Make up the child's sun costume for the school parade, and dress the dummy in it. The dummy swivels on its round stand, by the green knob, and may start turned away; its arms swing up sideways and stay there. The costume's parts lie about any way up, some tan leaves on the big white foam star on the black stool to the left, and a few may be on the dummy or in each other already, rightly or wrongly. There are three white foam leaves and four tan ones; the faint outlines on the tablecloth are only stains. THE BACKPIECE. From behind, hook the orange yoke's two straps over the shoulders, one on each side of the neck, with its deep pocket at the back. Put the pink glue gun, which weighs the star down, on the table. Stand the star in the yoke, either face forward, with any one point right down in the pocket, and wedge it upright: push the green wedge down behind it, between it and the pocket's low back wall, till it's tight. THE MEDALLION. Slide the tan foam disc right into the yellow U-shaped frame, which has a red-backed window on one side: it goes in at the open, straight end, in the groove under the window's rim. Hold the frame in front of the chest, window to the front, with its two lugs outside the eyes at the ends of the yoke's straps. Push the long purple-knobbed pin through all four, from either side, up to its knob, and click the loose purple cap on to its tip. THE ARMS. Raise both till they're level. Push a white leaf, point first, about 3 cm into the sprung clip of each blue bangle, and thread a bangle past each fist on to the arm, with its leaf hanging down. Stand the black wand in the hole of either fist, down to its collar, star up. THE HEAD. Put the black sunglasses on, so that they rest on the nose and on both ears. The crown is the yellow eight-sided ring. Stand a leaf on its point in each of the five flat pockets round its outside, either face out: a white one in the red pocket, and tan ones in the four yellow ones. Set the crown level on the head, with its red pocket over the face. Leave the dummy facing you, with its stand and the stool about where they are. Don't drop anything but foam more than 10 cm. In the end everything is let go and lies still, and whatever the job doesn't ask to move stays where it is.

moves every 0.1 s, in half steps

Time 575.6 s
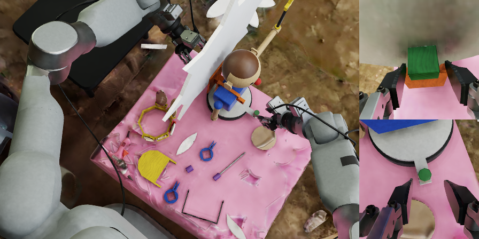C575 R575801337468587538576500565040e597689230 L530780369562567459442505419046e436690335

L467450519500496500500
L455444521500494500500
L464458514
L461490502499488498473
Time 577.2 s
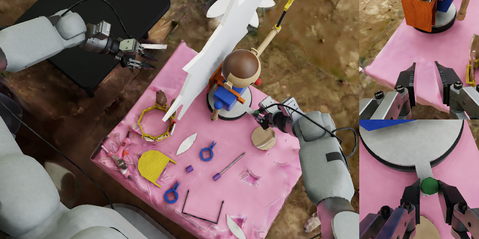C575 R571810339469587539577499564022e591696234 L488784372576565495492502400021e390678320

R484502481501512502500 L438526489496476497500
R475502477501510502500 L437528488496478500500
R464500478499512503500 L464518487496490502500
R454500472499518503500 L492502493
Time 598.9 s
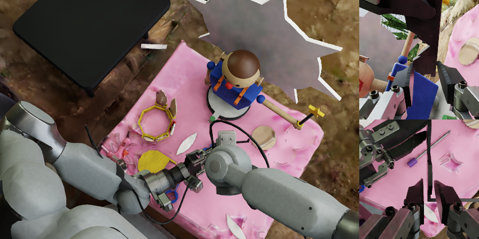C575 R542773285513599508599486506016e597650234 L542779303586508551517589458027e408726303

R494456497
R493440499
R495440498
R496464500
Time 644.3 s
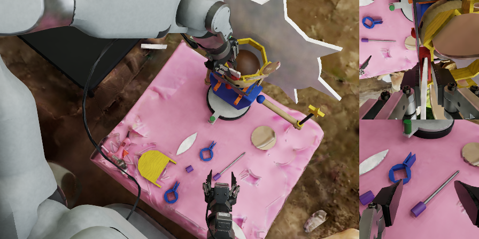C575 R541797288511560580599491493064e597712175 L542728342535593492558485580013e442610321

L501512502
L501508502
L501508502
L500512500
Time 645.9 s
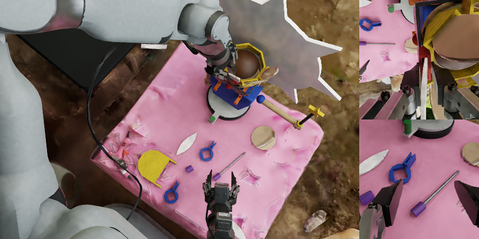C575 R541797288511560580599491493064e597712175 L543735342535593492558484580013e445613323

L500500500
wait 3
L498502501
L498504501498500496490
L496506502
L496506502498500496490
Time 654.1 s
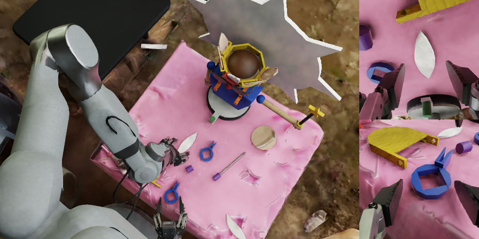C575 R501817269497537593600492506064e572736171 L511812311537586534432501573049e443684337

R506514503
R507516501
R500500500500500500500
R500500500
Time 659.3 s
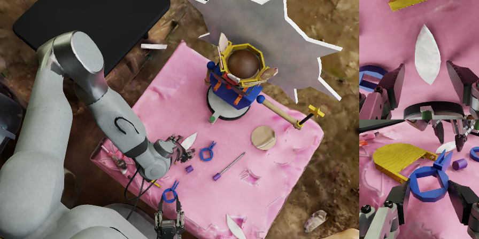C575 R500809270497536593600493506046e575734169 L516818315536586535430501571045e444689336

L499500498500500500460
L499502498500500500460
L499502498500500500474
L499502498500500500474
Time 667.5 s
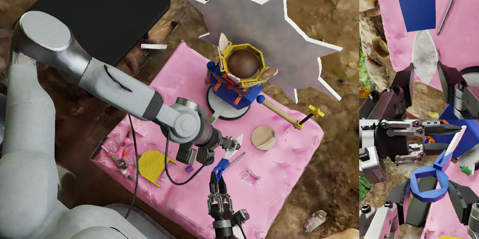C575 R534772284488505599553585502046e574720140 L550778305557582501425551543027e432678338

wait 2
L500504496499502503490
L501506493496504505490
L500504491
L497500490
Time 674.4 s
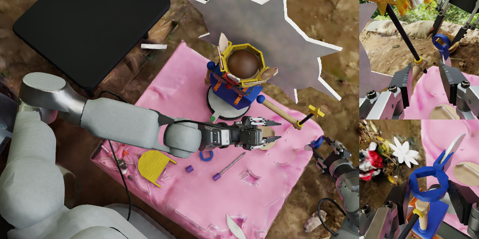C575 R611776309488573567449554432046e578733176 L581757313590538520508530405031e423718318

L528494515476472488500
R499504498e478518514 L525496514476476488500
Re475522517 L523498513479480491500
L516500514485482492500
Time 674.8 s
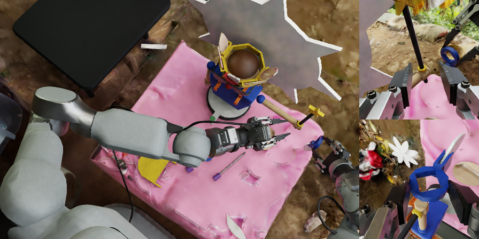C575 R611777309488573567450553432046e576735178 L585756315589535528525514404031e428726312

L509500509491490496500e510524477
L508502507492492497500e507522478
L510500511492490497500
Re487510509 L511500508491488496500
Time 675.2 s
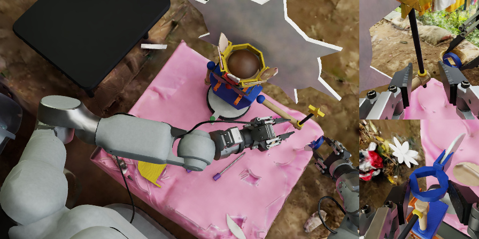C575 R611777308488573567450553432046e575735178 L588755315588534532531507405031e430730308

Re486512512 L509502509489488497500
L509502509488490495500
L507500510494492497500
L502504508
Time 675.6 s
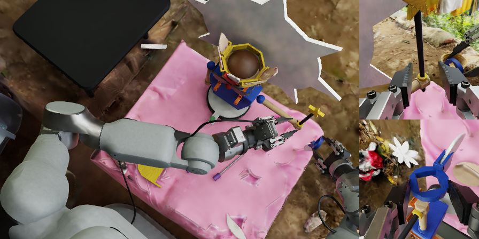C575 R611777309488573567449553432046e574737179 L589755316588534535537500407031e432732305

L500504504
L498504505
L498504505
L499502503
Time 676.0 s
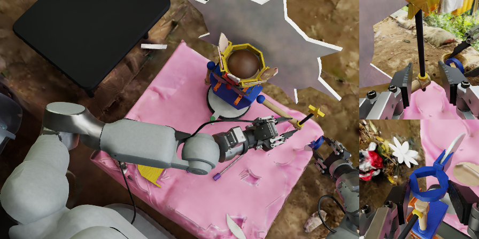C575 R611777309488573567449553432046e574737179 L589756317587534535537500407031e433733305

hold
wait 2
L517510511
L533520521
L540520524
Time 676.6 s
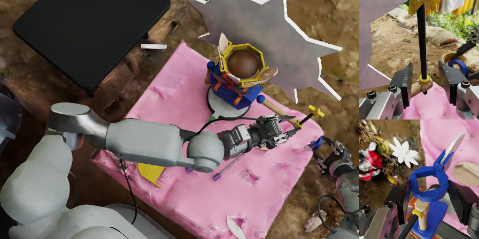C575 R611777309488573567449553432046e574737179 L593758319587534535538500407031e436733305

L536520522
L533516516
L531514511
L518506504500502500469
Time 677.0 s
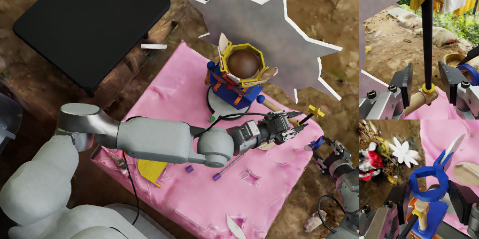C575 R611777309488573567449553432046e574737179 L599761322587534536538500407026e441734305

L506502499500502500469
L502500499500502500480
L502500499500502500493
L502498499500500500493e499504494
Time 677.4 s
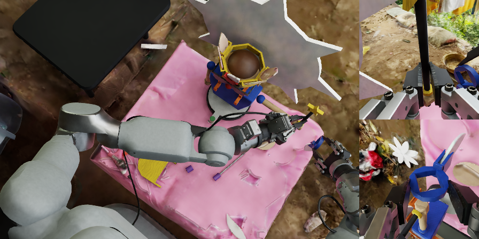C575 R611777309488573567449553432046e574737179 L600761322587534535537500407009e442733305

L500498500502500499493e499504494
L499486498
L499474498
L500464500
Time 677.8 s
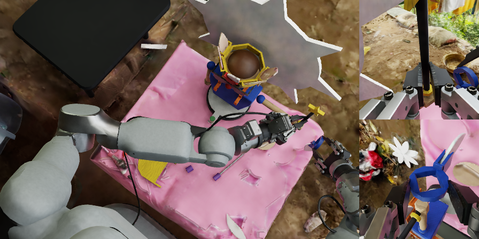C575 R611777309488573567449553432046e574737179 L599759322587534535537500407009e442734305

L501460502
L501462502
L499462503
L499462503
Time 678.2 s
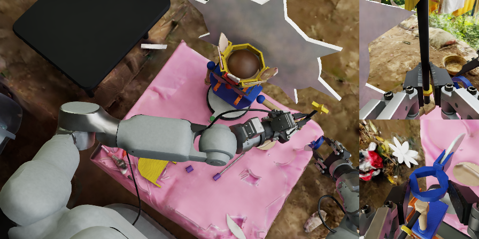C575 R611777309488573567449553432046e574737179 L599754322587534535537500407009e442733306

L499460503
L501474502
L499486503
L498496501
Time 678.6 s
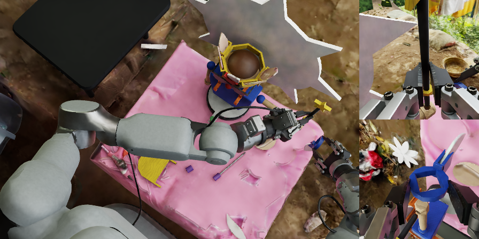C575 R611777309488573567449553432046e574737179 L599749322587534535537500407009e442732307

hold
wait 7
L479486502
L455472501
R487498514 L437474501
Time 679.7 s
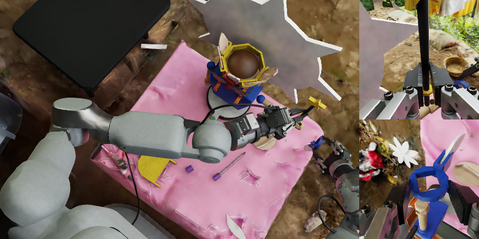C575 R611777309488573567449553432046e573737180 L594745323587534535537501407009e437731308

R477498525499500498490 L437486497
R473496530 L442496497
R483492520 L467496497
R490492514499498498490 L474496498
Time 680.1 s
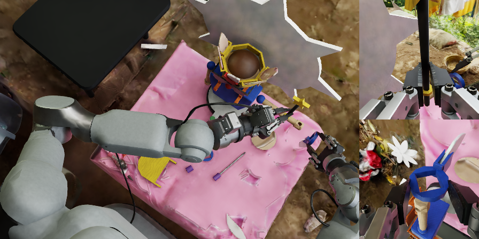C575 R607777312488574566449553432046e572738182 L585744322587534535537501407009e428729308

R489492517 L474498498
R485492519 L471500497
R490496514 L478498496
R492496511 L481498499
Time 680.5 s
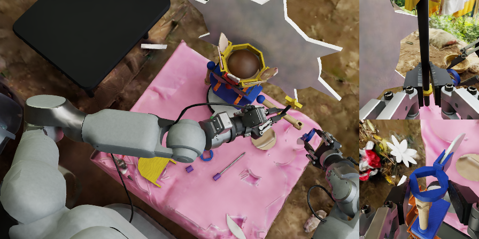C575 R605777315488575566450553431046e572738184 L579744322587534535537501407009e423728308

R494494510 L484498499
R494494510 L487500498
R494494510 L487500498
R494494510 L488500499e489488508
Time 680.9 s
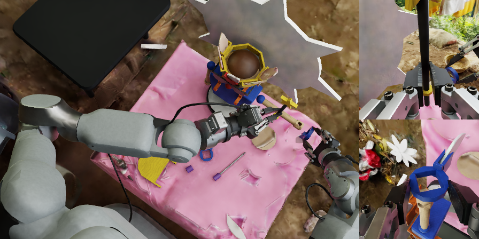C575 R604777316488575566450553431046e572738185 L577743322587534535537501407009e420727308

R494496510 L488500499e489488508
R495494507 L494500497
R498496505 L498500496
R500496504 L500502496
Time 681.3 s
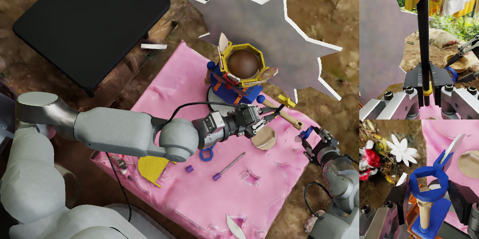C575 R604777316488574566450553431046e572738186 L575743323587534535537501407009e419725309

R499496503 L500504496
R499496503 L500504496
R499496503 L501502497
R499496503
R499496503
R499496503
R499496503
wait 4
R497500504
R495500507
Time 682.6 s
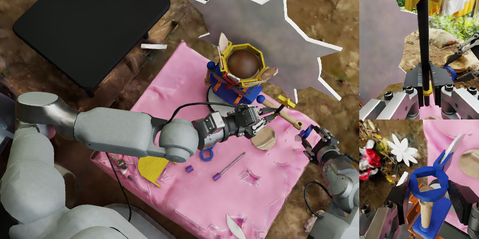C575 R603776317488574566450553431046e572738186 L575743322587534535537501407009e419725309

R491500509
R494500505
R494500505
R492500506
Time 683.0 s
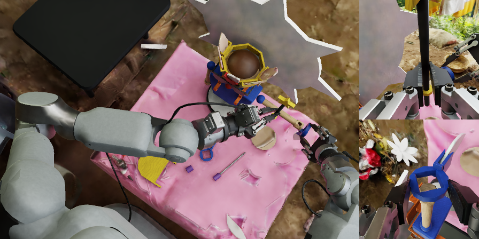C575 R602776318488574566450553431046e572738187 L575743322587534535537501407009e419725309

R489500508
R491500505
R493500504
R492500506e507496501
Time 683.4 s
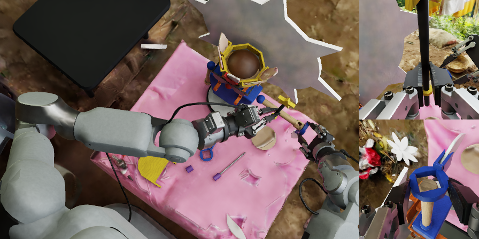C575 R600776320488574566450553431046e571739187 L575743322587534535537501407009e419725309

R489500508e506496503
R495500503
R496500502
R493500504
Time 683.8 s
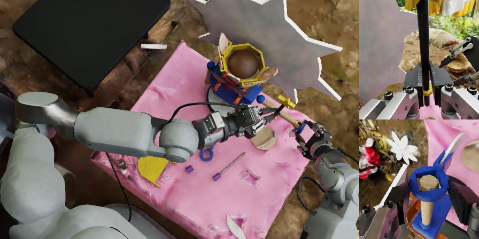C575 R599776320488574566450553431046e572738188 L575743322587534535537501407009e419725309

R490500507
R492500506
R494500505
R493500504
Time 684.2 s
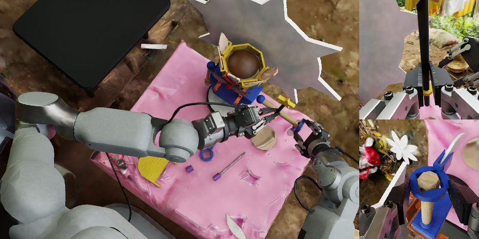C575 R597776322488574566450553431046e571739188 L575743322587534535537501407009e419725309

R490500507
R491500505
R491500505
R492502506
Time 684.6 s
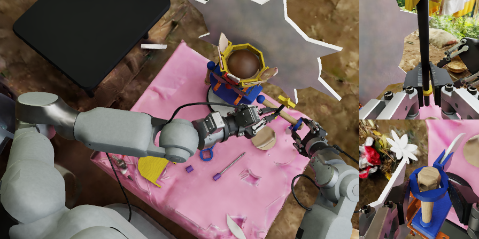C575 R596776323488574566450553431046e571739189 L575743322587534535537501407009e419725309

R489502508
R493500504
R495500503
R492500506
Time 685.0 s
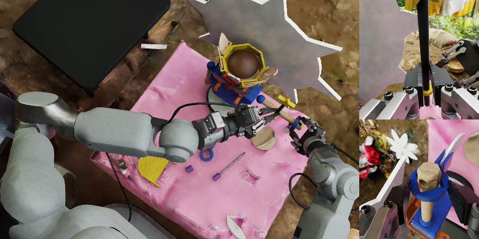C575 R594776324488574566450553431046e570739190 L575743322587534535537501407009e419725309

R489502508
R491500505
R493500504
R492500506
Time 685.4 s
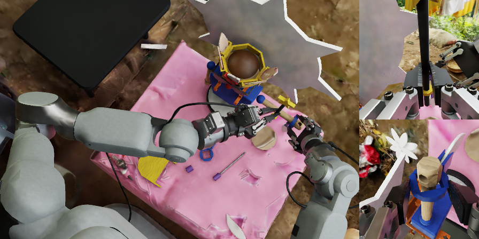C575 R593776325488574566450553431046e570739190 L575743322587534535537501407009e419725309

R490502507
R494502505
R493502504
R491502505
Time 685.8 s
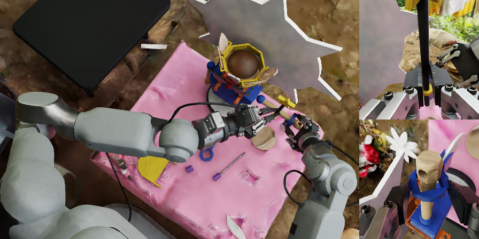C575 R591777326488574566450553431046e569740191 L575743322587534535537501407009e419725309

R489502506
R493502504
R494502505
R492502506
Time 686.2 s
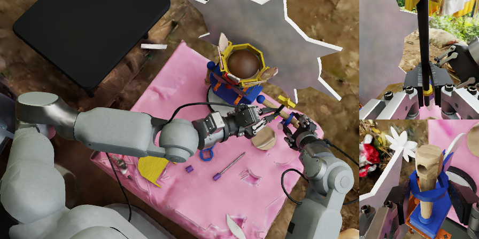C575 R590777327488574566450553431046e569740192 L575743322587534535537501407009e419725309

R489502508
R493502504
hold
hold
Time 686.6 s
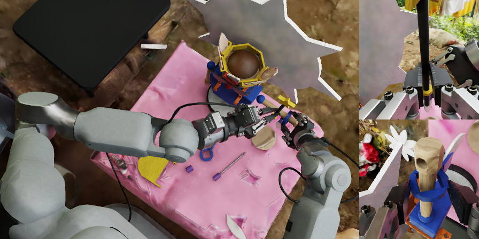C575 R588777328488574566450553431046e568740193 L575743322587534535537501407009e419725309

hold
hold
R500502500500498500514
R500502500500498500514
R502502499498500501512
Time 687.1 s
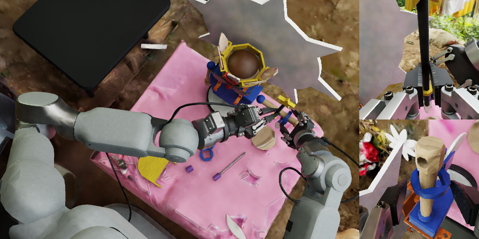C575 R588777328488574566451553431056e568740193 L575743322587534535537501407009e419725309

hold
hold
hold
hold
R503486485
